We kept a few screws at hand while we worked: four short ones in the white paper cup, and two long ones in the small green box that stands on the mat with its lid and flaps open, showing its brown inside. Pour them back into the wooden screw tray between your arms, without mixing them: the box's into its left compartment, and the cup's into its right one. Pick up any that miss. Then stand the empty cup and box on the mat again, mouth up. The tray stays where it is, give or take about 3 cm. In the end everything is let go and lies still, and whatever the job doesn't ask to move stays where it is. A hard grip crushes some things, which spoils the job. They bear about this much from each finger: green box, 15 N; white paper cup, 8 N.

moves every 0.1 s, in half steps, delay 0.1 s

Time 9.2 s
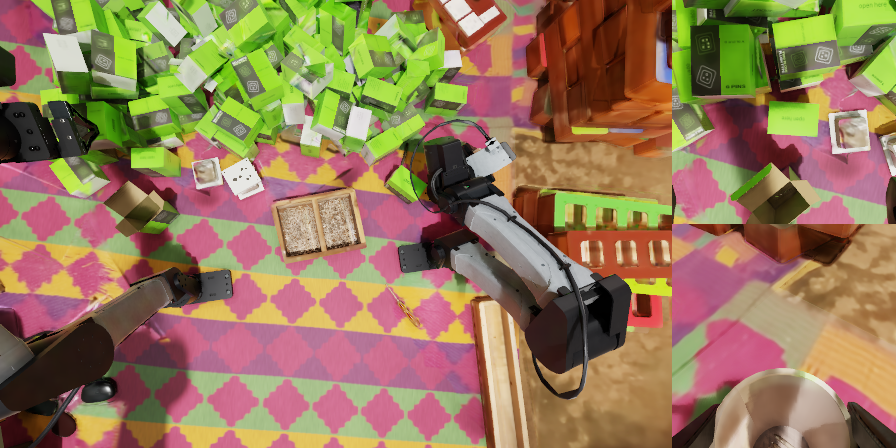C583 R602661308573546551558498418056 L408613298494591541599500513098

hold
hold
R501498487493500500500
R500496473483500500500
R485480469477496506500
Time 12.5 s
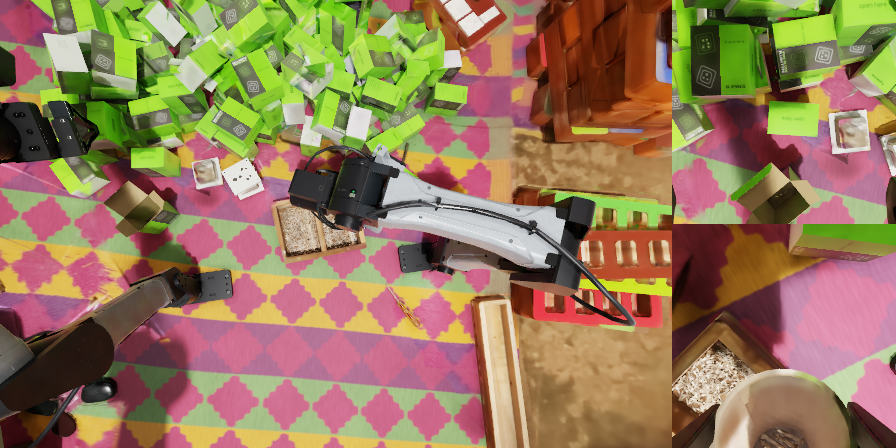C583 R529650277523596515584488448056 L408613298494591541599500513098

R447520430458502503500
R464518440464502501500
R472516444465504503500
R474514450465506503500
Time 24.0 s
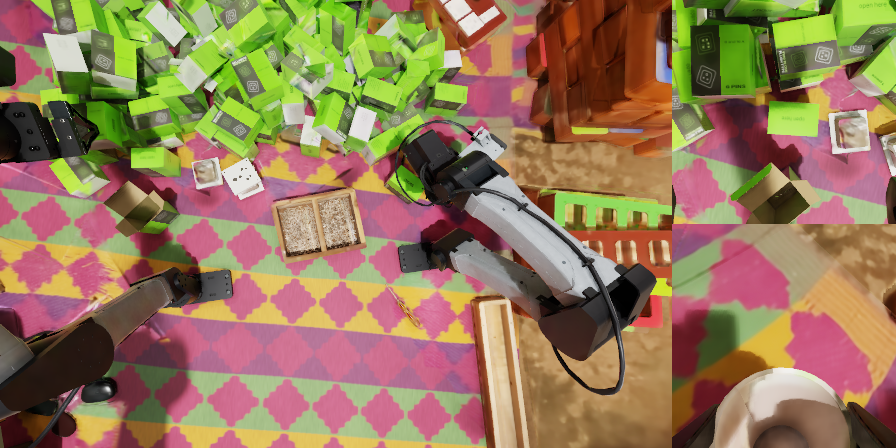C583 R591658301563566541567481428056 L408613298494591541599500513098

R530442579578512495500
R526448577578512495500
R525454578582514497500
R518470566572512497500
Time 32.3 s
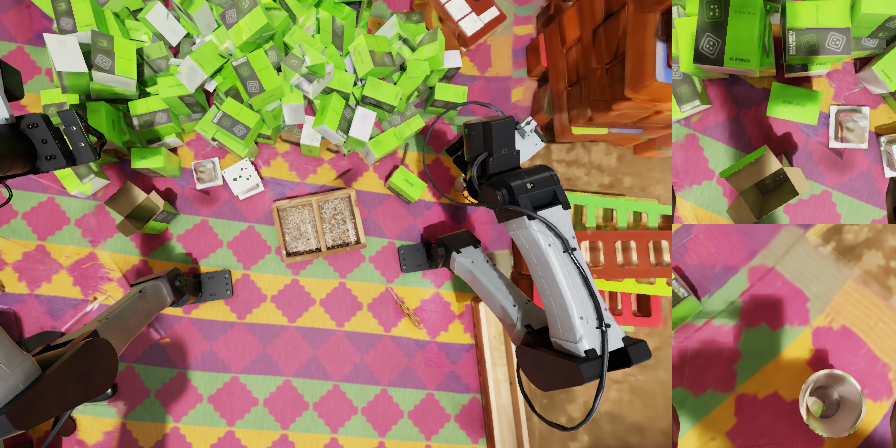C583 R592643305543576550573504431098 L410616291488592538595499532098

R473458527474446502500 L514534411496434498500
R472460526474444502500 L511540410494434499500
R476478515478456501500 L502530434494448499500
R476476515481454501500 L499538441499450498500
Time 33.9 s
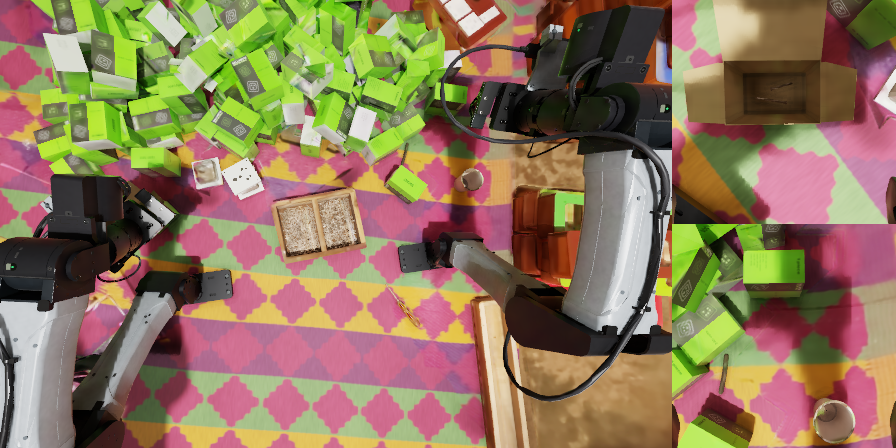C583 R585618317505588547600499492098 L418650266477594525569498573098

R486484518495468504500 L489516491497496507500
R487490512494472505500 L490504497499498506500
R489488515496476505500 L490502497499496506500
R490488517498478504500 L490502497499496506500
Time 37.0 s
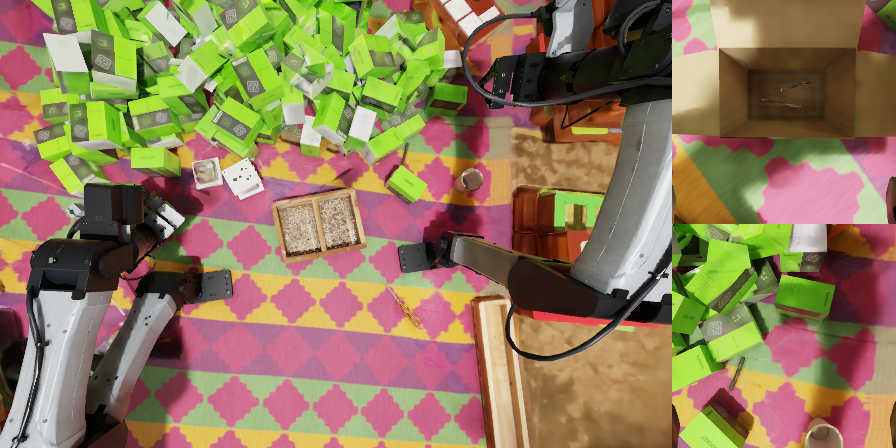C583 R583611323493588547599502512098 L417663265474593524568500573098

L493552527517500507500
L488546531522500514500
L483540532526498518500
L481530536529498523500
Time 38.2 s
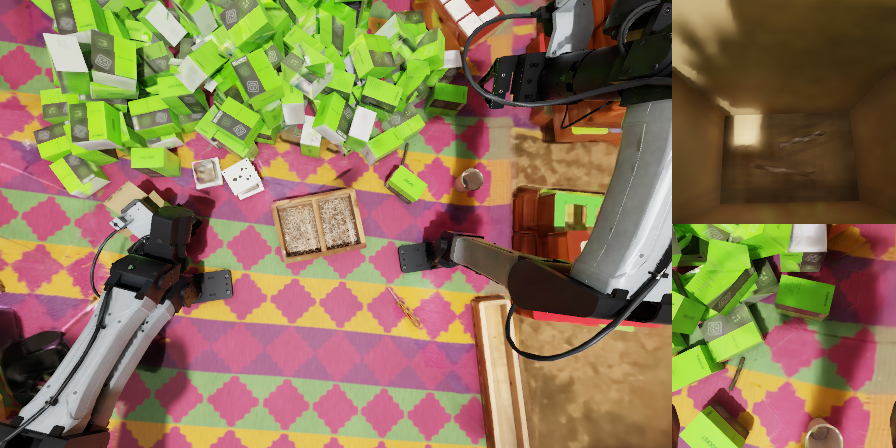C583 R583611323493588547599502512098 L411681270452575545570502571098

L495490514509498506474
L495490511508498504486
L497490510507498503500
L496492508505498504500
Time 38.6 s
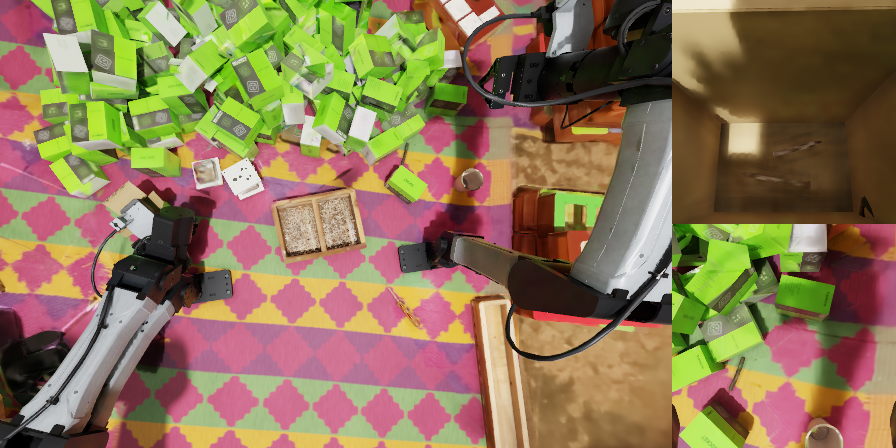C583 R583611323493588547599502512098 L411681271451574547570501572073

L496492508
L497494507504498502493
L499496506503500500493
hold
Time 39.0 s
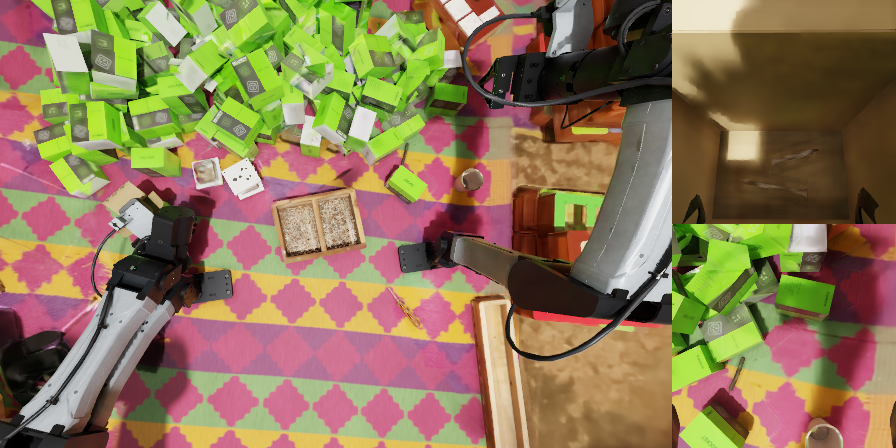C583 R583611323493588547599502512098 L411680272450572548569500572069

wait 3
L500498497498500501500
L499498496496502501500
L498492494494502502500
L497484492492502503500
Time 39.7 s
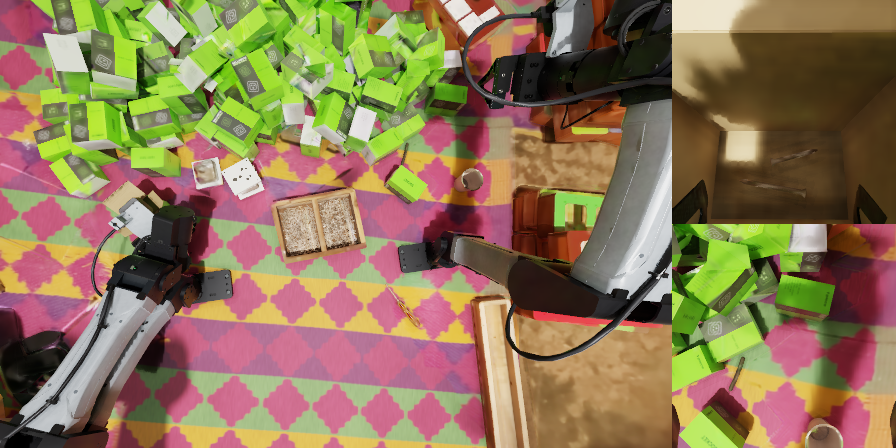C583 R583611323493588547599502512098 L411680272450572548570500572068

L497468500496504501500
L497454507
L497456510502500499500
L499466508500500497500
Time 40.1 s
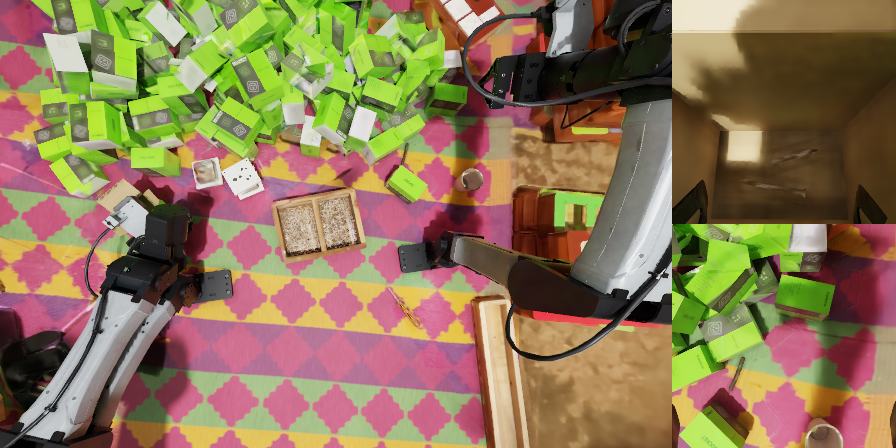C583 R583611323493588547599502512098 L410674273449571549569500572068

L501482502
L502488499
L504492499
L506492501
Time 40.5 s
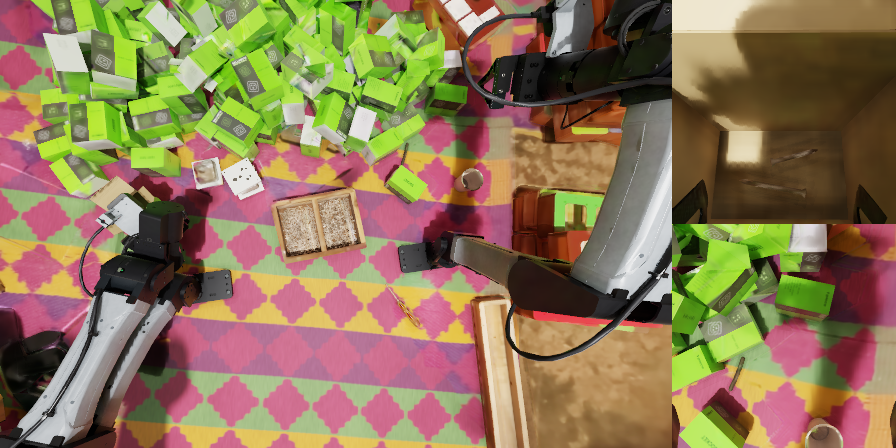C583 R583611323493588547599502512098 L409673273448571548569501573068

L504492502
L504492502
L504494502
L506498501
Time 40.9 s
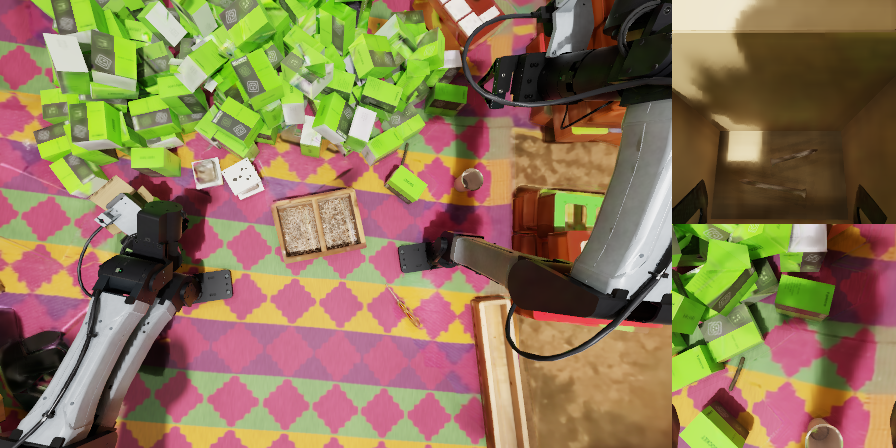C583 R583611323493588547599502512098 L409672273449571548569500572068

hold
hold
hold
hold
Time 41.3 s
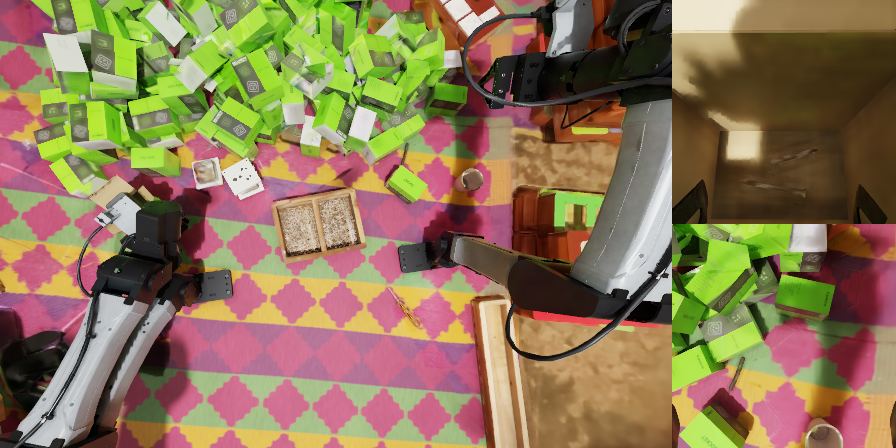C583 R583611323493588547599502512098 L410672273450572548570500572068

hold
L504492502497502500500
L507486503494506499500
L528466514492514499500
L545454522487522499500
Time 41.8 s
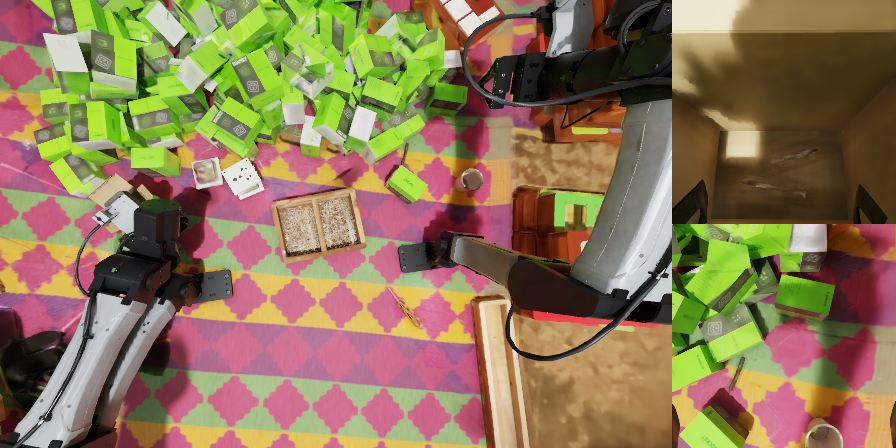C583 R583611323493588547599502512098 L411669274451573549571500571068

L564452520487530499500
L570460511489530498500
L556476499492522499500
L556480489493520497500
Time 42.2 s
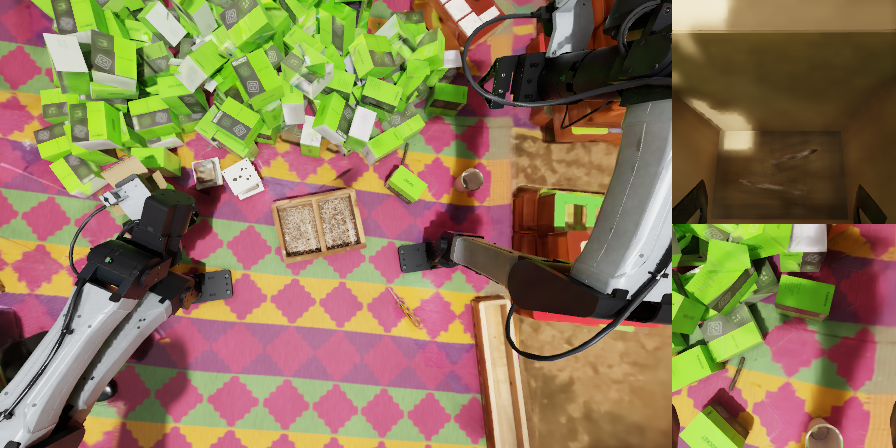C583 R583611323493588547599502512098 L424660279464575555585502553068

L561480485493522497500
L555480485496520498500
L556480482498520497500
L558484478499520498500
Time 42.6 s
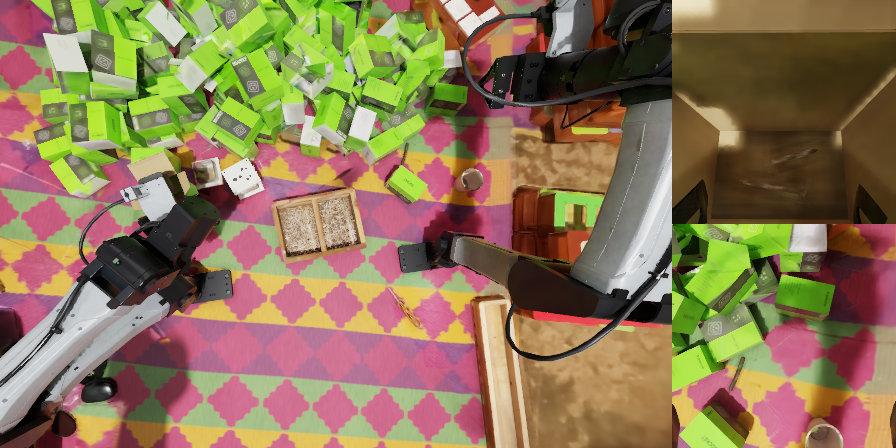C583 R583611323493588547599502512098 L435656278474577558592501540068

L554486478499518498500
L558486478500520500500
L558486475502520499500
L557488476502520499500
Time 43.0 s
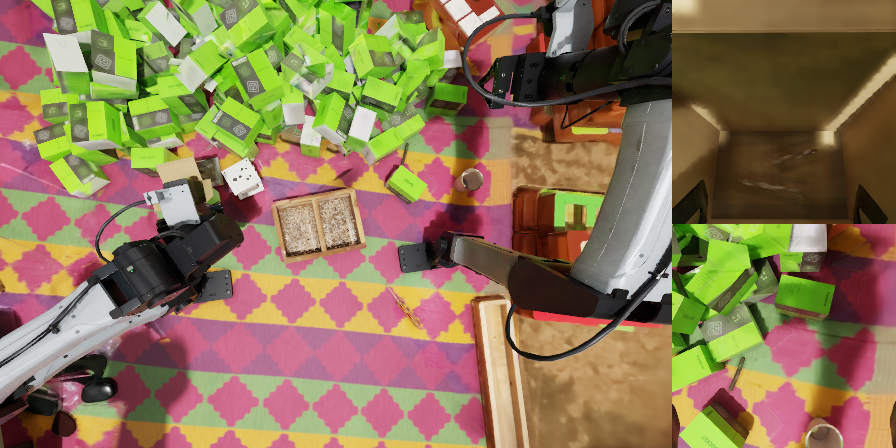C583 R583611323493588547599502512098 L450653274489579561598498521068

L559488472503520500500
L560490471503520500500
L562492470504520499500
L564494469506520498500
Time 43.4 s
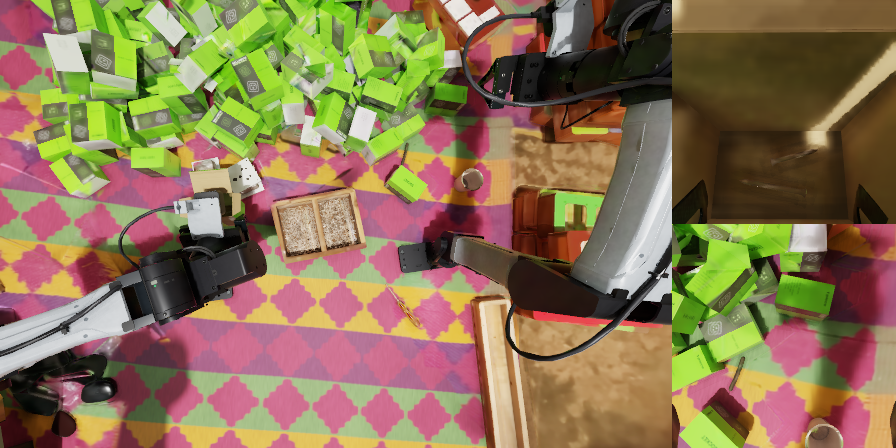C583 R583611323493588547599502512098 L461652269498580561600498506068

L563494467507520500500
L565492467509520499500
L567492466509518499500
L567494464509518496500
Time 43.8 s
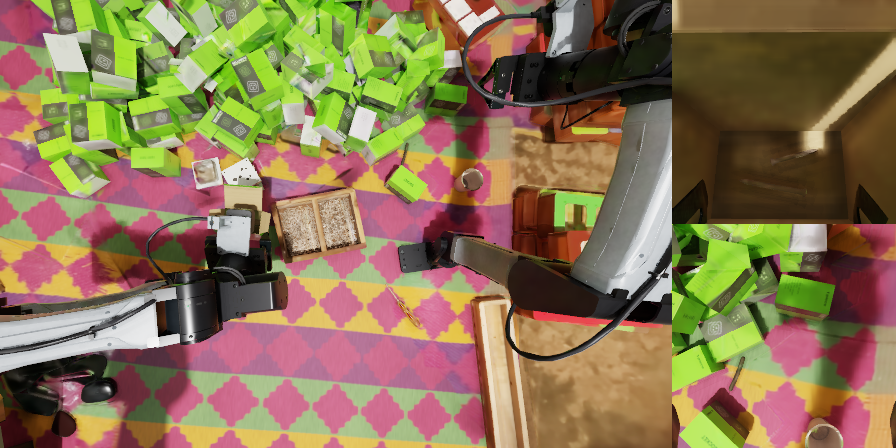C583 R583611323493588547599502512098 L472652261507580560600499491068

L567496464509518496500
L566496462511518495500
L569498462511518495500
L568498461511518495500
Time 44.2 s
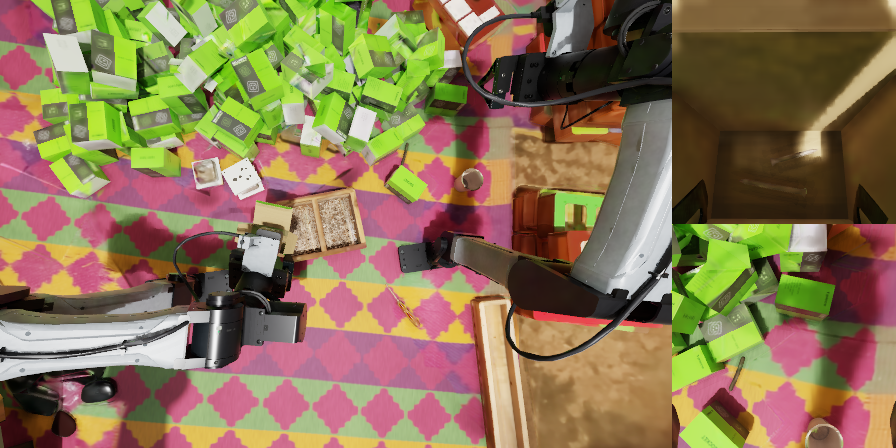C583 R583611323493588547599502512098 L484653253516579559597498477068

L569500460511516495500
L570502457513516493500
L568504458513516493500
L568508458513516493500
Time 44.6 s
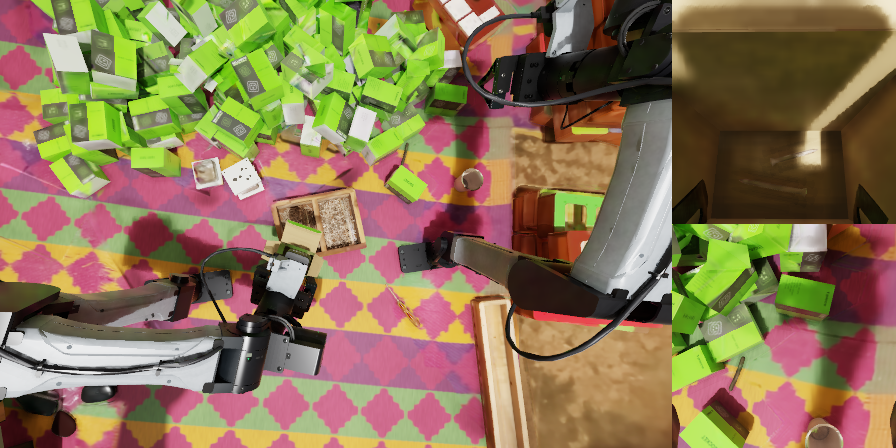C583 R583611323493588547599502512098 L495654244524578558594498465068

L568510458513516493500
L570512457513516493500
L569520455511516495500
L567524456511518495500
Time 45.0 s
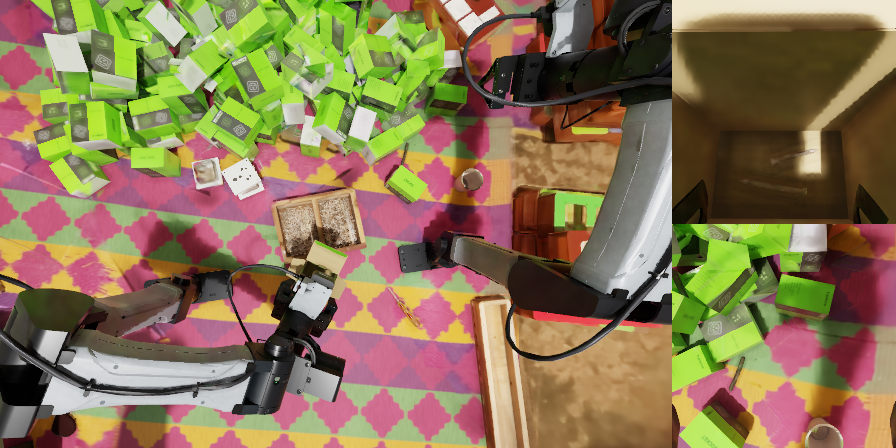C583 R583611323493588547599502512098 L506657235531576557590497456068

L567528456511518495500
L565536460511516495500
L565544460510514493500
L561548465510514493500
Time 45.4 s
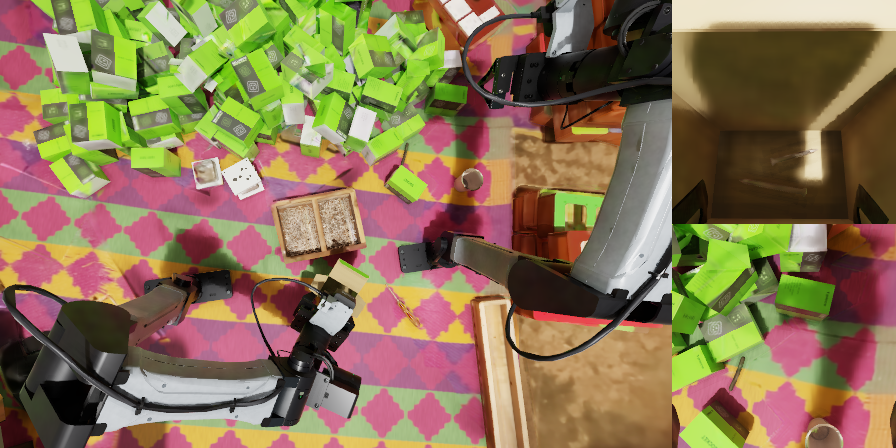C583 R583611323493588547599502512098 L516663227536575555586496449068

L542530479510510493500
L529530489509506496500
L519532496510504497500
L515540497510502500500
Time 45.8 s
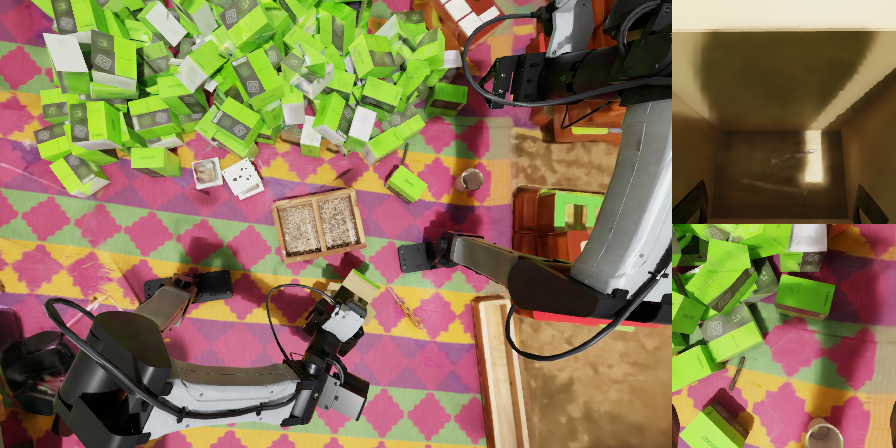C583 R583611323493588547599502512098 L521669223540574554583496445068

L509540499511502502500
L501532504511502502500
L497526510510500500500
L494526512511500502500
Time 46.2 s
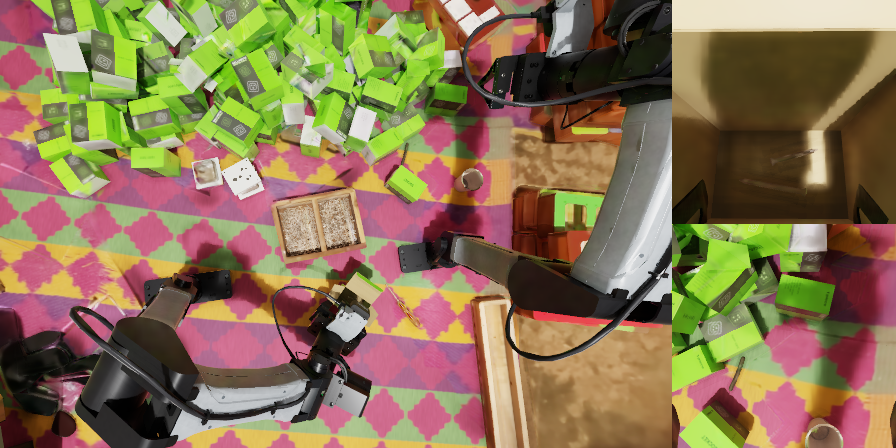C583 R583611323493588547599502512098 L523674222540574554583496444068

L488528514511500505500
L483532517512500506500
L482532516512500506500
L483528517512500506500
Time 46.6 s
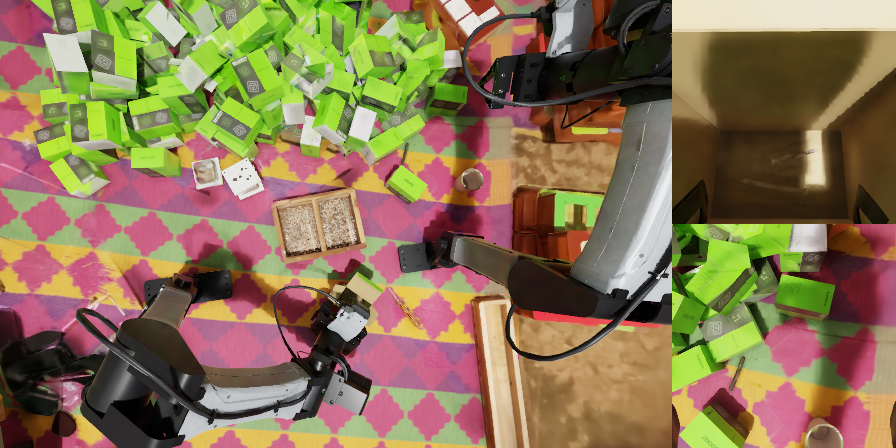C583 R583611323493588547599502512098 L523676222540574554583496444068

L485526516512500506500
L483522517512500506500
L483520517512500506500
L482518516512500506500
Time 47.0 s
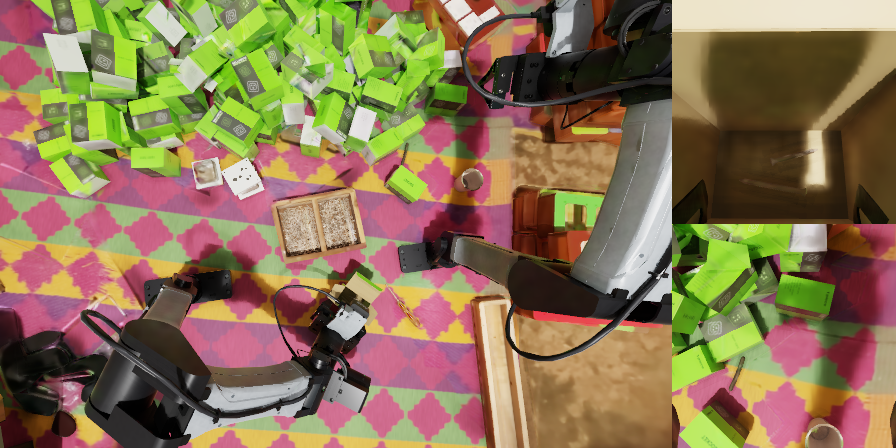C583 R583611323493588547599502512098 L523678222540574554583496444068

L483516517512500506500
L483516517512500506500
L482516516512500506500
L487514512509500506500
L493508507507500503500
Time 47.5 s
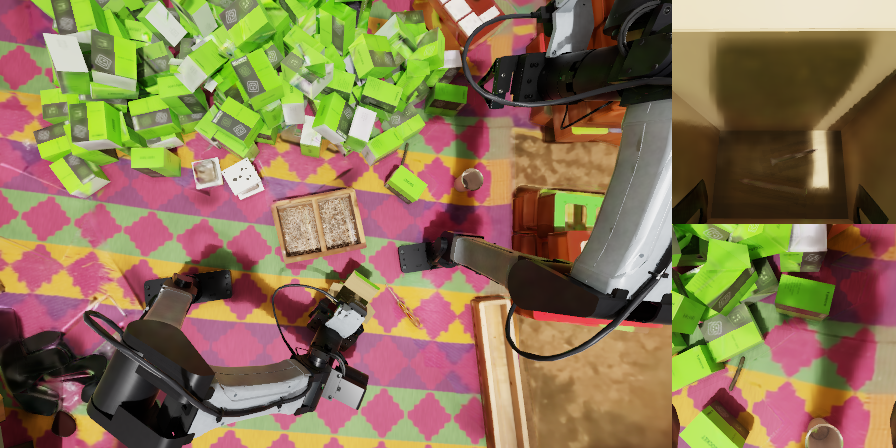C583 R583611323493588547599502512098 L521680224538573557583500444068

L498500504
hold
hold
hold
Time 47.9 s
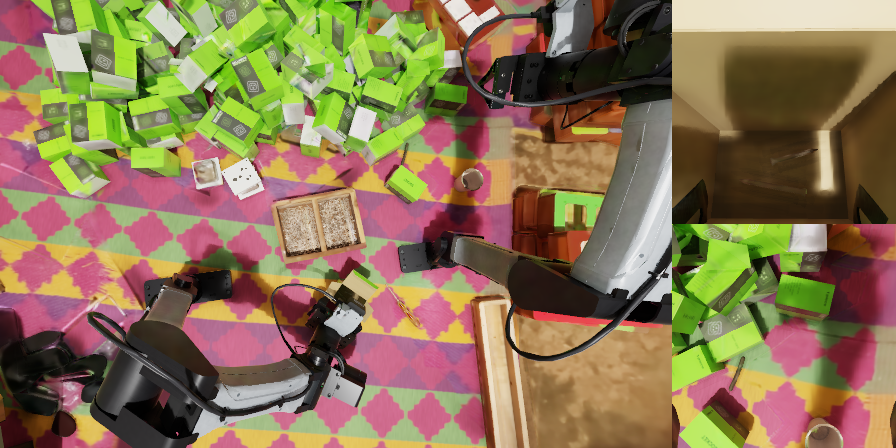C583 R583611323493588547599502512098 L521680224538572558583501444068

hold
hold
hold
hold
L499500498498500501530
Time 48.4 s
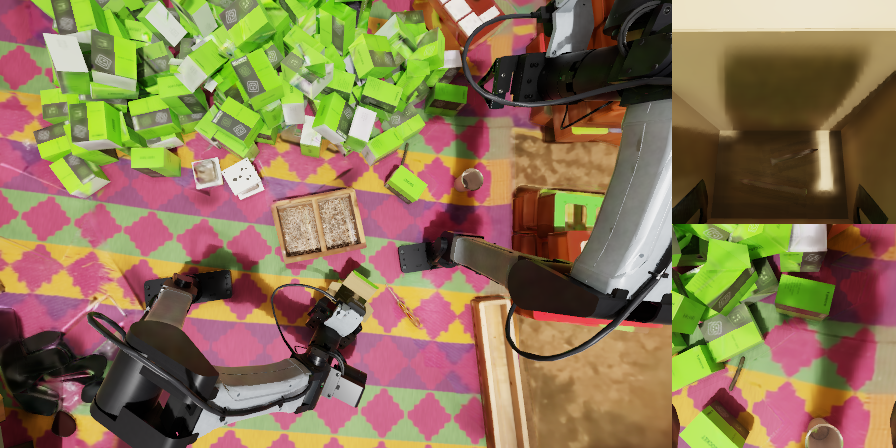C583 R583611323493588547599502512098 L521680224538572558583501444068

L500500500498500501530
L500500500498500501517
hold
hold
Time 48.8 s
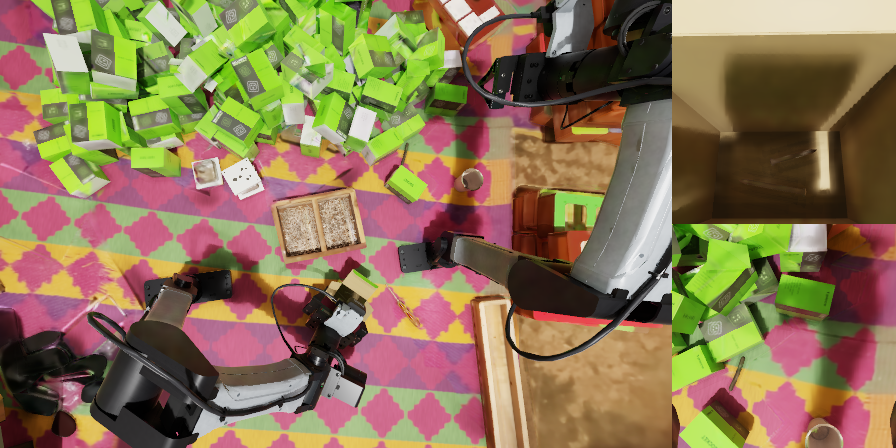C583 R583611323493588547599502512098 L521680224538572558583501444097

hold
L497494500506498495500
L497486502512494489500
L493480497520494483500
L488478494528494477500
L484480495532494477500
L480482497537494476500
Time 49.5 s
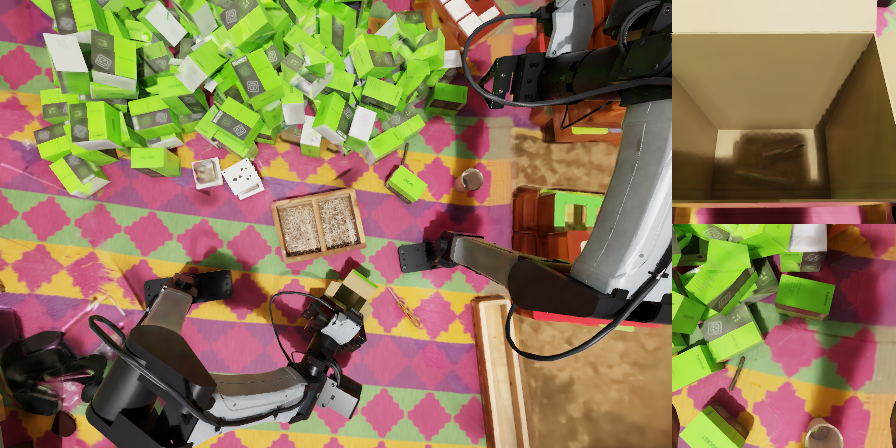C583 R583611323493588547599502512098 L520677221545562564582499443097

L482480503540494476500
L481474504541494475500
L484476505538494477500
L487476502534496478500
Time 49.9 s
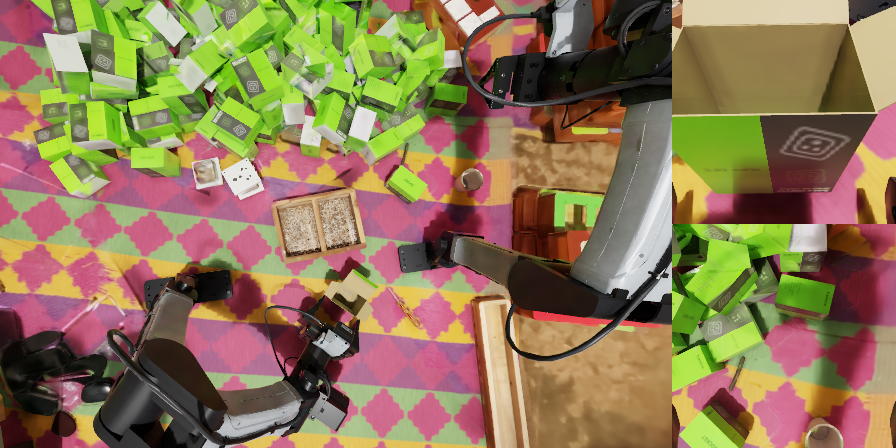C583 R583611323493588547599502512098 L518675219550546574582501443097

L494478502524498482500
L502480499517498485500
L505484496512500489500
L505490496510500493500
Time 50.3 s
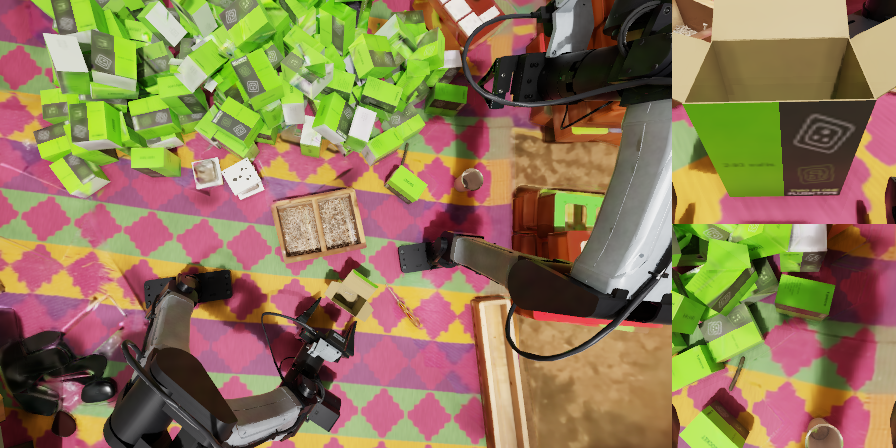C583 R583611323493588547599502512098 L517673219552536577583501444097

L502494499508500497500
L503494500506498498500
L503494500505498496500
L503494500
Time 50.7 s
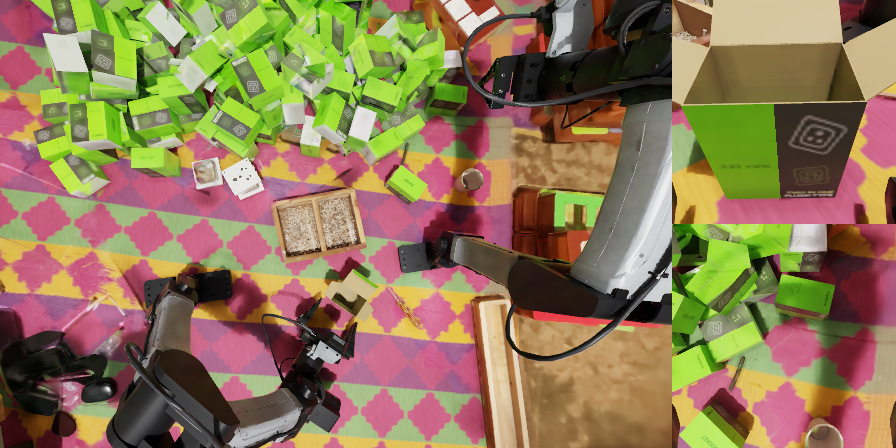C583 R583611323493588547599502512098 L517673218553535577582501443097

L500496503
hold
hold
hold
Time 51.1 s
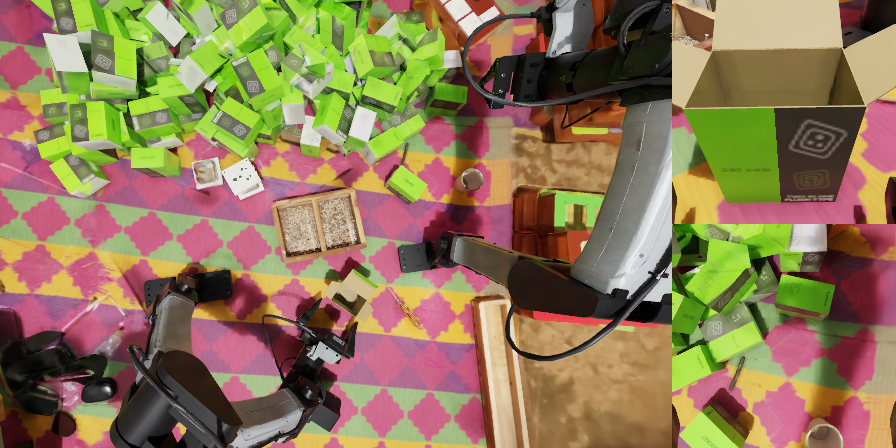C583 R583611323493588547599502512098 L517673219553533578583501444097

hold
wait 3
L512502499500502500500
L522504499499504498500
L530506510
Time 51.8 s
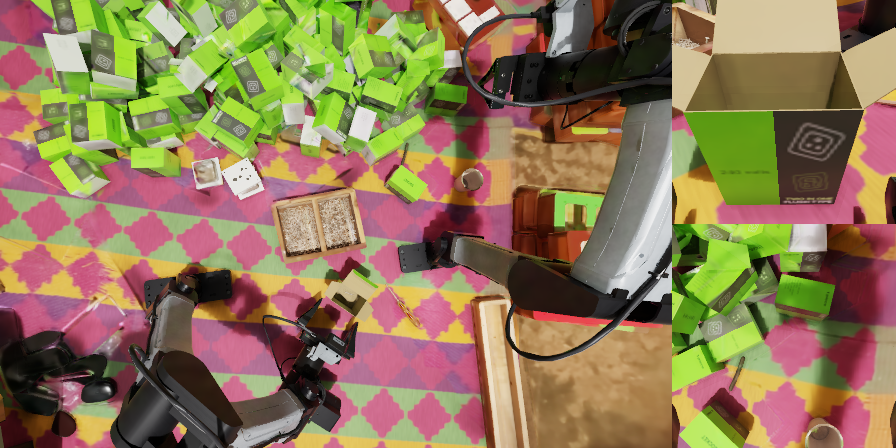C583 R583611323493588547599502512098 L518672218554532578582501443097

L534506523
L531508542
L528502549
L527496540
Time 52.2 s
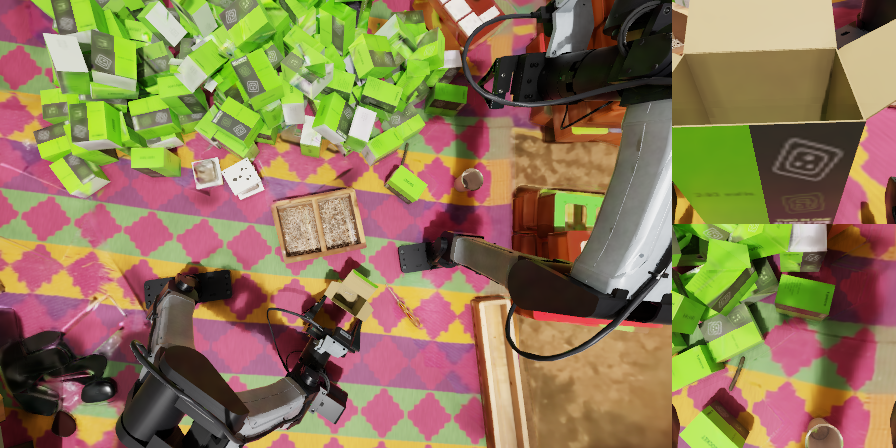C583 R583611323493588547599502512098 L521676224553532579582504443097

L524488530495502494500
L523484518493502493500
L515486514494500495500
L509488509494500495475
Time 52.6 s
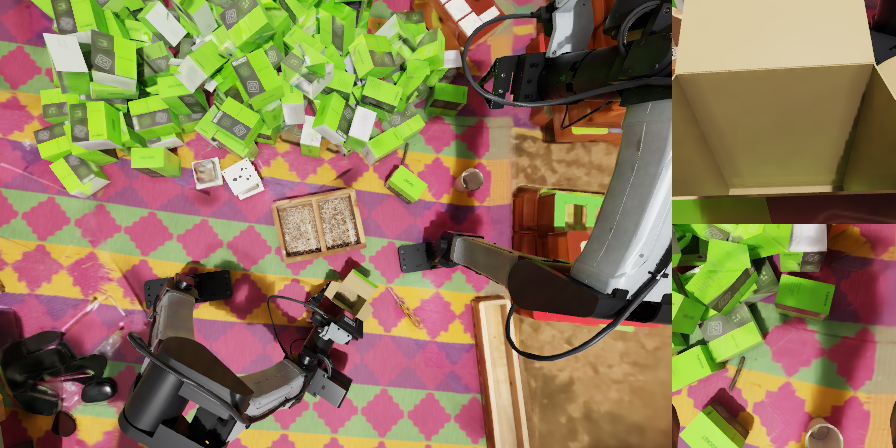C583 R583611323493588547599502512098 L523676228552531579582505444097

L506490505492502496475
L505490504492502496486
L505490504492502496500
L505490504492500496500
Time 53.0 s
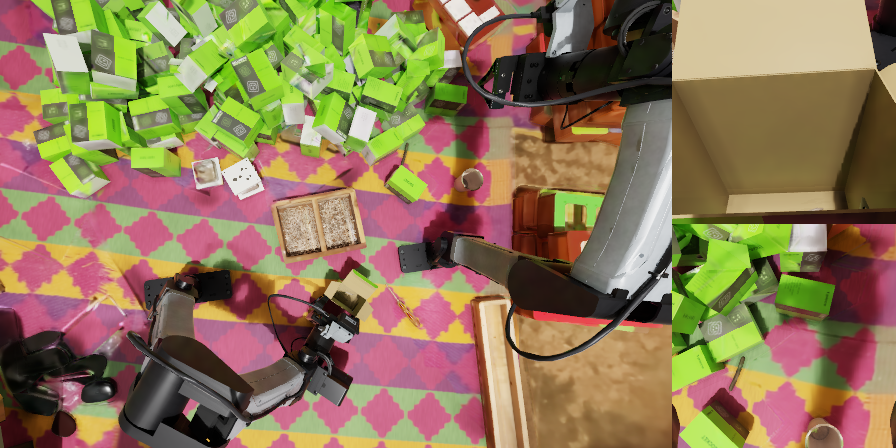C583 R583611323493588547599502512098 L523676228552531579582506443073

L505490504491500494500
L504492502492500496493
L503496498495502496493
hold
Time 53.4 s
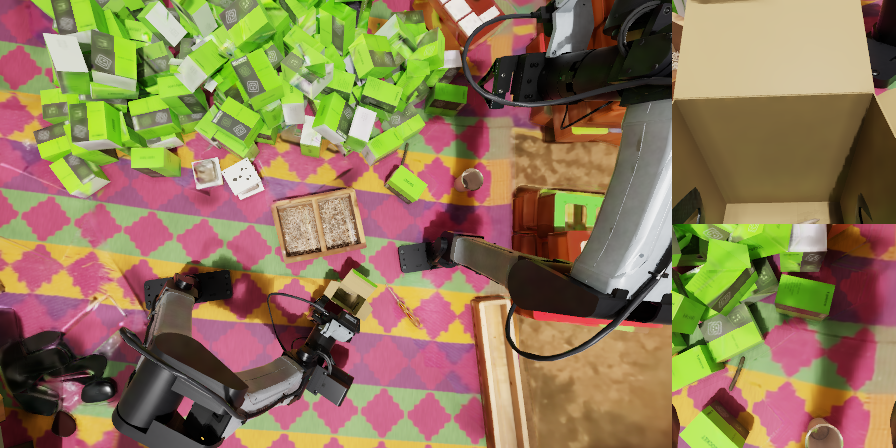C583 R583611323493588547599502512098 L524674229553532578582502443069

hold
hold
hold
L497500500500500503500
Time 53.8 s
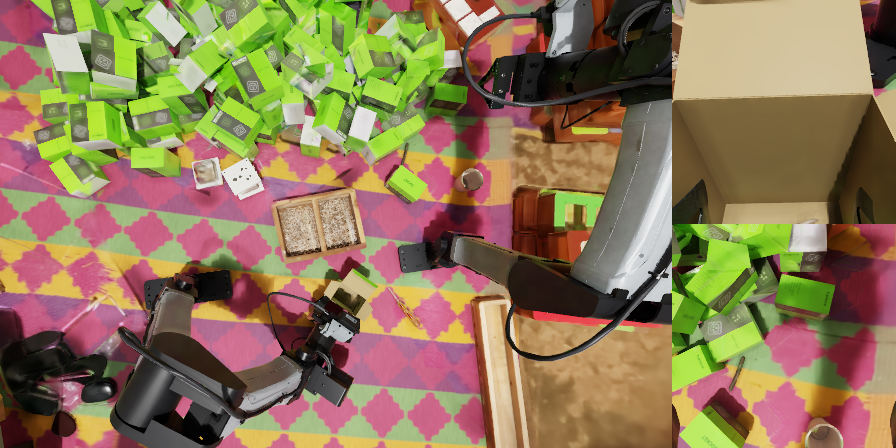C583 R583611323493588547599502512098 L524674229553532578582502443068

L497498500
L494488502501500504500
L494480502502500506500
L495460504
L498446501
L504446499502498499500
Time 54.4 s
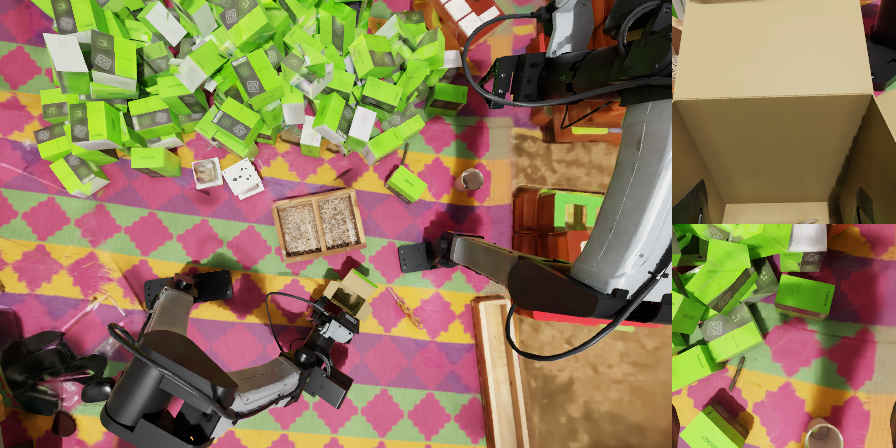C583 R583611323493588547599502512098 L523671229553533578582503443068

L508452497499498496500
L506472498
L503484500
L503490500
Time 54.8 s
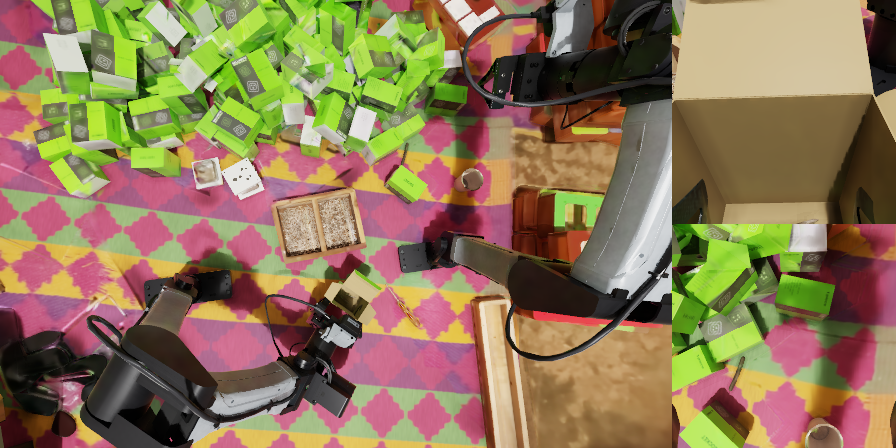C583 R583611323493588547599502512098 L524666229554533578582502443068

L504490499
L504488499
L504488499
L504490499
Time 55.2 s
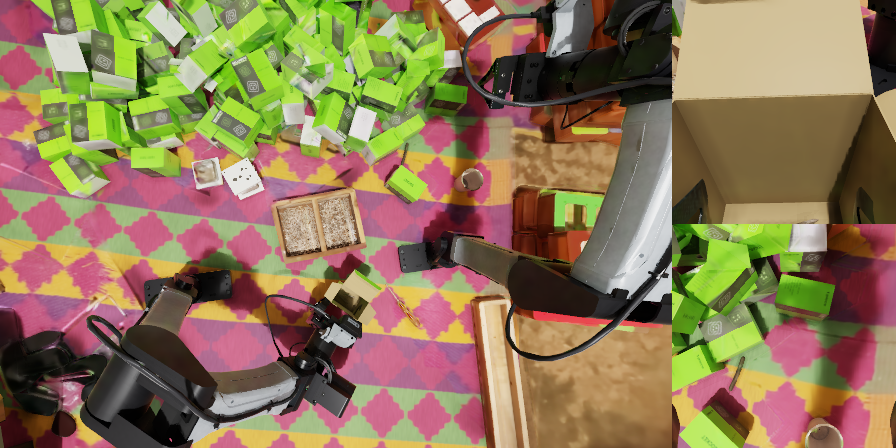C583 R583611323493588547599502512098 L524666228553533578582502443068

L503494500
L500496500
hold
hold
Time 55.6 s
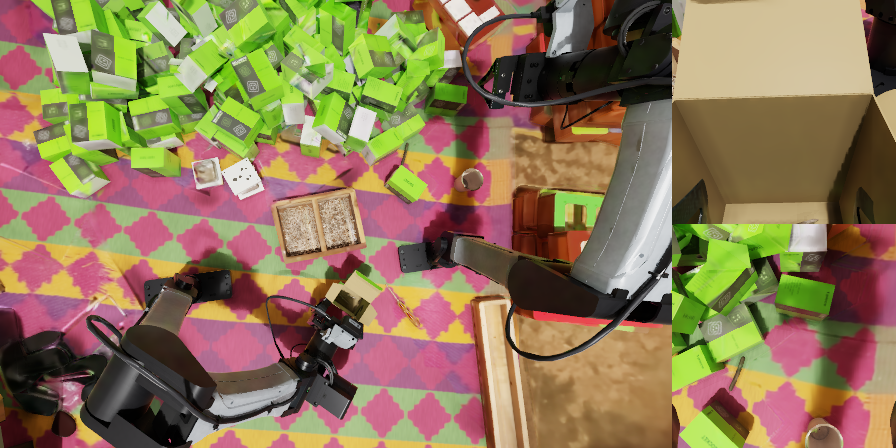C583 R583611323493588547599502512098 L524665228553533578582502443068

L494492502498500504500
L488486504494502509500
L484466509480502502500
L482452513465500496500
